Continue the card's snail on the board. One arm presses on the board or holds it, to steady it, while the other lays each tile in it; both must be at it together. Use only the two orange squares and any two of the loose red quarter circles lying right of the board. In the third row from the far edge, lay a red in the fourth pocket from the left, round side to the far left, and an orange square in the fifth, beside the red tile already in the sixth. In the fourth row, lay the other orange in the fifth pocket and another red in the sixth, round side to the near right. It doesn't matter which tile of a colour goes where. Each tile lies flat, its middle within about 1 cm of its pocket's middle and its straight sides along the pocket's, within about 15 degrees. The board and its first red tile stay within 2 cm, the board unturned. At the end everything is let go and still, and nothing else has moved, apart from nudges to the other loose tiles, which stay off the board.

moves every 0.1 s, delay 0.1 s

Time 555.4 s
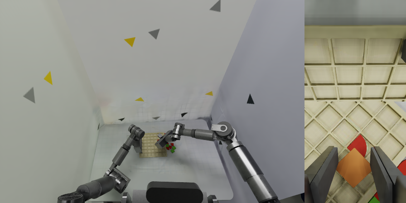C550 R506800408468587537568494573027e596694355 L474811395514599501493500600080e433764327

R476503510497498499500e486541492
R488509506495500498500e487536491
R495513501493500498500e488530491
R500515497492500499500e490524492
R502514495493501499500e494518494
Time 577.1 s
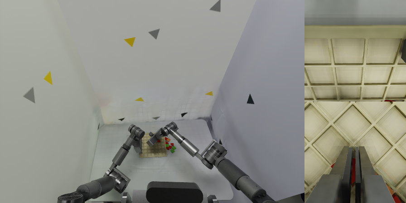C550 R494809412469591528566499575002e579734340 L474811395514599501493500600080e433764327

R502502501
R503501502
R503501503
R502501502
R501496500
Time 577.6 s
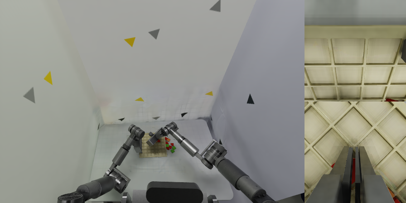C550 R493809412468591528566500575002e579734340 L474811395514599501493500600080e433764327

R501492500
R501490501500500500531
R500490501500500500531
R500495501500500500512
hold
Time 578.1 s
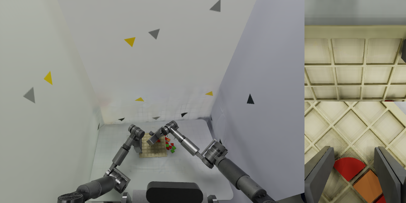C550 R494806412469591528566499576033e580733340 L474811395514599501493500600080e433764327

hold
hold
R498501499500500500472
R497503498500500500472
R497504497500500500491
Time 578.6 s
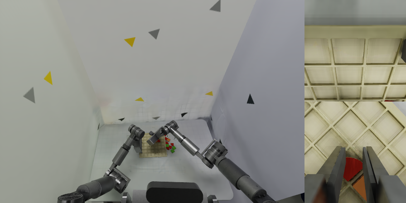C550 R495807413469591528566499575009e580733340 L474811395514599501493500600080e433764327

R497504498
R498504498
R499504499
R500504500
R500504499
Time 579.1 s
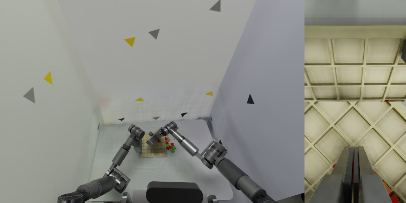C550 R494809412469591528566499575001e579733340 L474811395514599501493500600080e433764327

R499504499500500500505
R499503499500500500505
R500503499
R500503499
R501502499
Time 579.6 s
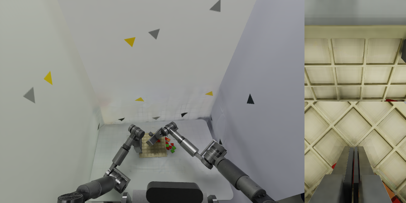C550 R493809412469591528566499575001e579734340 L474811395514599501493500600080e433764327

R502501499
R503502500
R503502500
R503501500
R503501500
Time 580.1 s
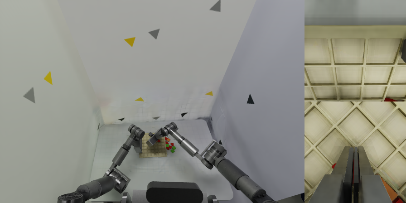C550 R493809412468591528566500575001e579734339 L474811395514599501493500600080e433764327

R503501500
R503501500
R503501500
R502501500e505498503
Re504497503
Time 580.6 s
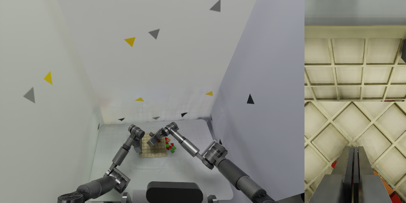C550 R494810412468591528566500575001e580734340 L474811395514599501493500600080e433764327

hold
hold
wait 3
R500496500
R500491500
R500489500500500500532
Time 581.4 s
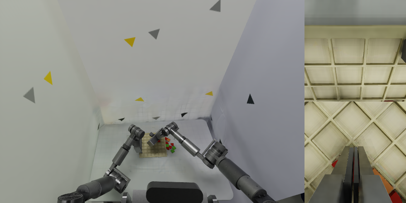C550 R495809412469591528566499575001e581734340 L474811395514599501493500600080e433764327

R499488501500500501532
R499492501501500501512
R500497501
hold
hold
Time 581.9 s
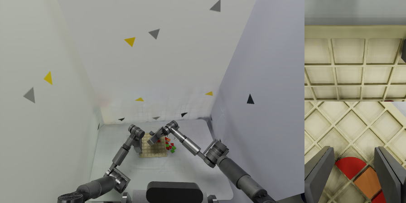C550 R495805412468591528566500575033e582734341 L474811395514599501493500600080e433764327

hold
R500500499e499501499
R500500496499502500500e498507495
R500499495499506501500e497515490
R503498495499510502500e497523485
R511499498499513502500e498528481
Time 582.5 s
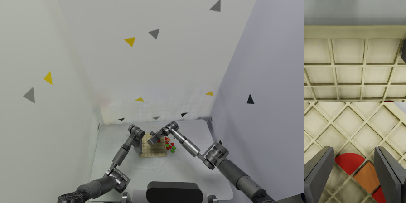C550 R497805411471591531572500569033e581739337 L474811395514599501493500600080e433764327

R522500504499517502500e498530478
R535501508499521502500e498531476
R545504509499523501500e499530475
R553508509499523499500e499526476
R553509506499522499500e499521479
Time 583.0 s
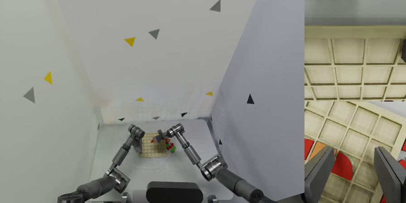C550 R517805415484591539593500537033e580752327 L474811395514599501493500600080e433764327

R546508503499518499500e500516483
R529506500499511499500e500509490
R511503499499504500500e500503496
R502501500
hold
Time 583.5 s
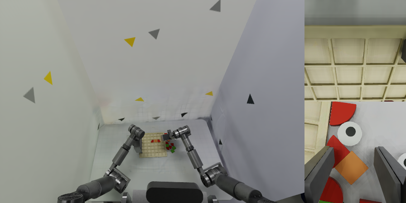C550 R530807416492591540598500520033e580757321 L474811395514599501493500600080e433764327

hold
hold
R500503500500500500472
R498506499500500500472
R498509498500500500492
R500510499e513500506
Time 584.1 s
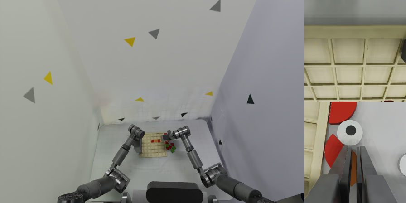C550 R530809416492591540598500520003e581758321 L474811395514599501493500600080e433764327

R501506499e515498509
R507501500
R509501498
R507501497
R506501497e514501504
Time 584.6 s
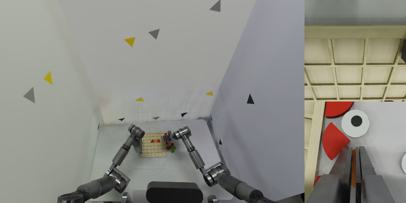C550 R531810415491591540598501520003e585759323 L474811395514599501493500600080e433764327

R506501497e516501506
R509501499
R508501498
R506501497
R505501498
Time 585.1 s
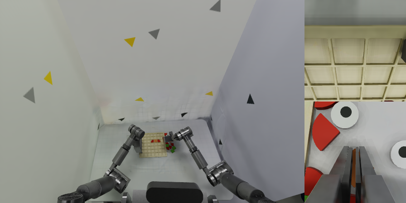C550 R534810414491591540598501520002e590759324 L474811395514599501493500600080e433764327

R503497499e508497506
R501492500e508495508
R502490502500500499531
R501490501500500500532
R500494501501500500513
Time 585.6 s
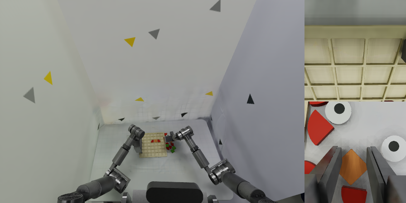C550 R535808413492592539598500520034e592759325 L474811395514599501493500600080e433764327

R500498501
hold
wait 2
R498503500e494504494
R497510500502500500500e483510482
R497512497e481512478
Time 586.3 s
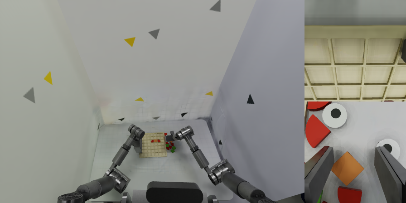C550 R536808414493591541598498520034e591759324 L474811395514599501493500600080e433764327

R498508495e490506488
R498503497
hold
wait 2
R499499500500498500500e497502497
R498499498500495501500e493505491
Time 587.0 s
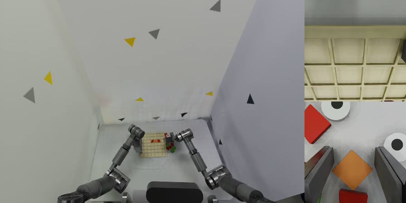C550 R535811413493591541598498520034e587762319 L474811395514599501493500600080e433764327

R499500497500495502500e493506489
R500501498e496504493
hold
hold
hold
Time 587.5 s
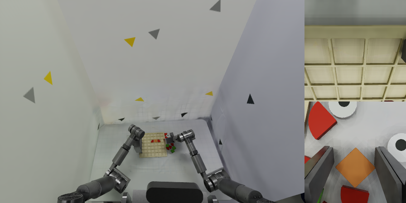C550 R535811412489591541597500525034e585764316 L474811395514599501493500600080e433764327

hold
R500500500500500500489
R500500500500500500489
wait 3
R500496500500500500506
R500493500
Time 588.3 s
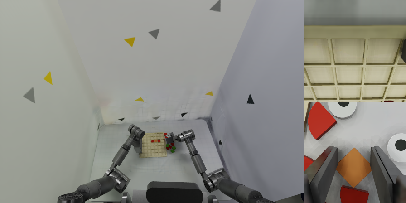C550 R535811412489591541597500525027e585764316 L474811395514599501493500600080e433764327

R500490500
R500487501e511496511
R500492501e512496510
R502497503
hold
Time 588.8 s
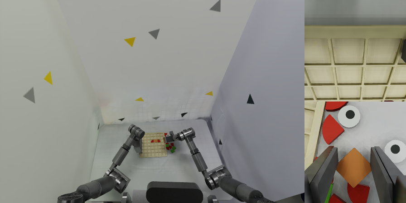C550 R534806412488590542597501526027e586762319 L474811395514599501493500600080e433764327

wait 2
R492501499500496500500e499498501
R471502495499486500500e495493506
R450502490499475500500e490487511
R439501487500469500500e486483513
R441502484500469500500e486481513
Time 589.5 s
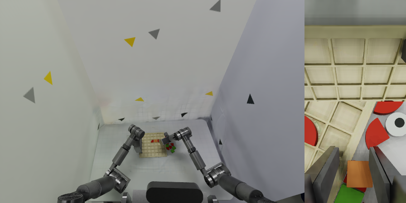C550 R520807410478591536586500551024e585759322 L474811395514599501493500600080e433764327

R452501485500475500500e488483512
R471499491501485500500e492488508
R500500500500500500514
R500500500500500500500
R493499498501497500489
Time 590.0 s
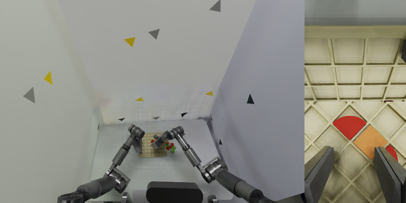C550 R503808405468591528567500574037e581753326 L474811395514599501493500600080e433764327

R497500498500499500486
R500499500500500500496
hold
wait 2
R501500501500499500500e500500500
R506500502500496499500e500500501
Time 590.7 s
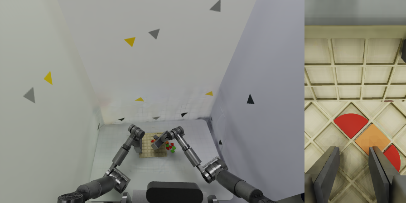C550 R503808405468591528566500575024e581753326 L474811395514599501493500600080e433764327

R512500504499493498500e500499501
R516500506499491498500e500499502
R519499506499489498500e501500502
R523499506499486499500e501500502
R524499506499486500500e501500502
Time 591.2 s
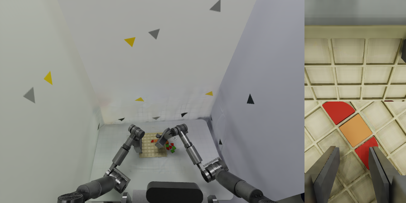C550 R511807407466592520549498587024e580752327 L474811395514599501493500600080e433764327

R524500504499487500500e501500502
R522500503499486500500e501499502
R520500502499487501500e501499503
R517499501500489502500e502500502
R513500501500492502500e502501501
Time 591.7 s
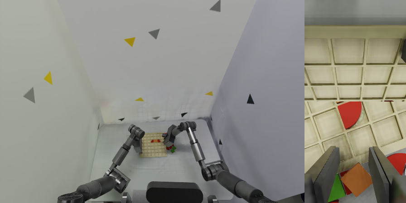C550 R522807408462592510525499597024e581752328 L474811395514599501493500600080e433764327

R508501501500496501500e501500501
R503500500e500500500
hold
hold
hold
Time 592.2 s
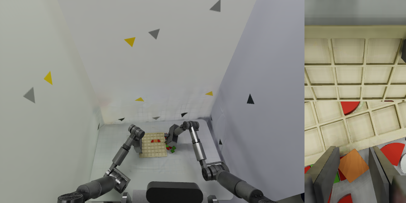C550 R524807408461592509522500598024e581752328 L474811395514599501493500600080e433764327

hold
R500500500500500500514
R500500500500500500514
hold
hold
hold
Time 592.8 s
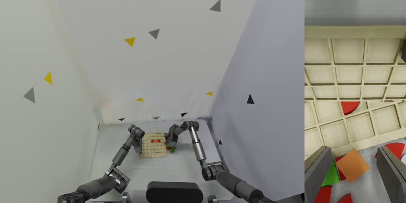C550 R524807408461592509522500598038e581753327 L474811395514599501493500600080e433764327

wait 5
R499503500500503500500e498503497
R498507501500510501500e494508489
R498508500500511501500e493510486
R498505497500505500500e496505492
R498502498
hold
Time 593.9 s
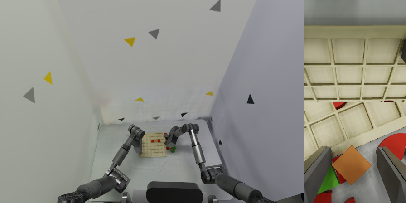C550 R525809408462592514533500594038e579756324 L474811395514599501493500600080e433764327

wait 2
Re499501498
R499500499501500500500e496503494
R498500498502499501500e496504493
R498501498e498503495
hold
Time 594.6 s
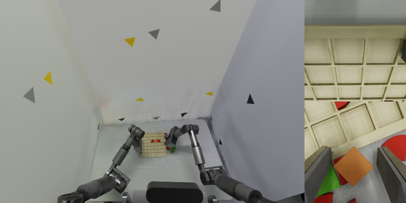C550 R524810408462591515532498595038e579756323 L474811395514599501493500600080e433764327

hold
hold
hold
R500500501500500500485
R500500500500500500485
R500500500500500499495
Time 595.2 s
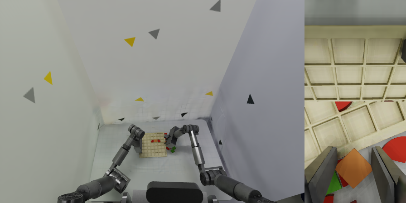C550 R524810408461591515532498595027e578756323 L474811395514599501493500600080e433764327

hold
hold
hold
R501496500500500500507
R501493500
R500490500
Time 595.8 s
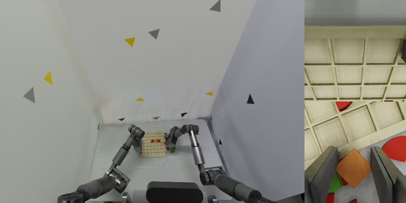C550 R524809408462591515532498595027e579756323 L474811395514599501493500600080e433764327

R500487501e515499508
R500492501e515500508
R504500502
hold
hold
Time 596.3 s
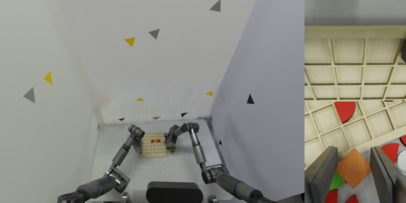C550 R523804408461591515532498595027e581756325 L474811395514599501493500600080e433764327

hold
R498500500500501500500e500500499
R493500499500504500500e499500499
R486501498500506499500e498499500
R480501498500508499500e497496501
R477501497499510499500e496496502
R475502496500511499500e496495502
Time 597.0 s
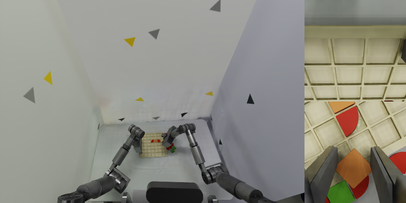C550 R516806407465592519546499589027e581755325 L474811395514599501493500600080e433764327

R474502495501511500500e497496502
R476503494500511500500e497495502
R479503495500510500500e496495502
R482502496501508500500e497496502
R487502497501506500500e498497501
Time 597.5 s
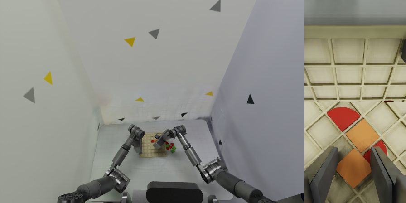C550 R504807405469591527563499577027e579753326 L474811395514599501493500600080e433764327

R493501498501504500500e499498501
R497500499e500500500
hold
hold
hold
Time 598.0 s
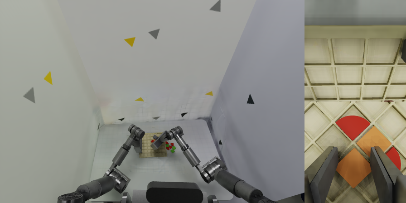C550 R502808405470591528566498575027e579752326 L474811395514599501493500600080e433764327

hold
R500502500e499499501
R499505500500499498500e498497502
R500505500e497496502
Re499498501
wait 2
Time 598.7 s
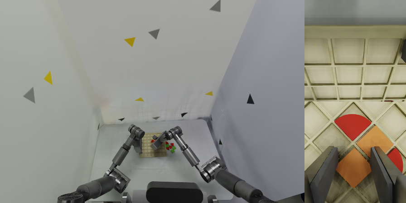C550 R502809405471591528565497576027e579752327 L474811395514599501493500600080e433764327

hold
hold
Re501499502
R500501500499500501500e506498504
R501501501e507498505
R503501502e505499503
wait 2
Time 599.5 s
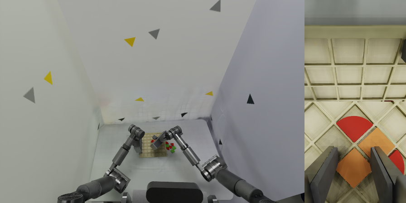C550 R501809405471591528565498576027e580751328 L474811395514599501493500600080e433764327

hold
hold
hold
hold
hold
R500500500500500501514
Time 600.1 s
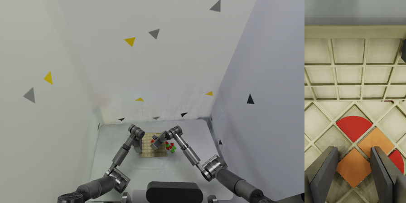C550 R501809405470591528565498576027e580751328 L474811395514599501493500600080e433764327

R500500500500500501507
hold
hold
hold
hold
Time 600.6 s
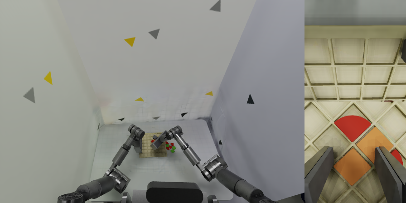C550 R502809405470591528565498576034e581751328 L474811395514599501493500600080e433764327

hold
R500497500
R500494500
R500492500
R500490500e506493509
R500493501e506494508
R502497503
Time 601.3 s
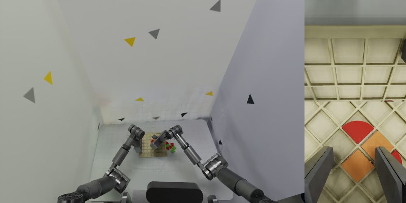C550 R501805405469591528565499576034e582750330 L474811395514599501493500600080e433764327

hold
hold
R505500509500501499500e498496502
R519500529500502498500e496489508
R532500547499502498500e494482514
R538501550498501498500e493476517
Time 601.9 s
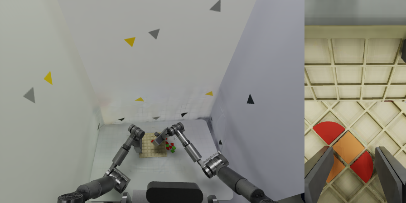C550 R508806413472592528566497575034e581747332 L474811395514599501493500600080e433764327

R535502540497500499500e494475517
R525502527496499501500e495478514
R514502514497499501500e497484509
R504500504e499494504
hold
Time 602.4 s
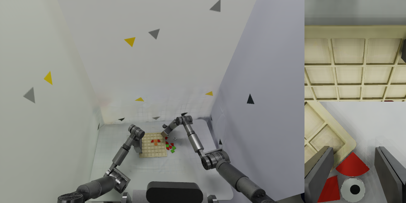C550 R523808428473594523565499576034e579737339 L474811395514599501493500600080e433764327

hold
hold
hold
R499502499500500500471
R500505498500500500471
R500508498500500500491
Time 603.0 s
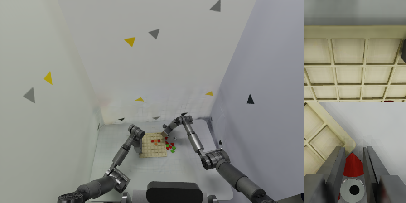C550 R523808428473593523565499576004e579736339 L474811395514599501493500600080e433764327

R500511499
R504507503
R507502507e509491509
R508500509e509488511
R511499510
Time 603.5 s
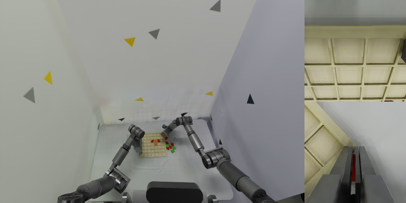C550 R523810430472593524565500576002e581734341 L474811395514599501493500600080e433764327

R508500508
R507500507
R506500507
R504500505
R504500504
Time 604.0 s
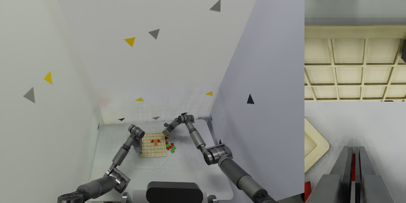C550 R526810434472593524565500576002e582730344 L474811395514599501493500600080e433764327

R504500504
R505500504
R505500504
R503500503
R502496501
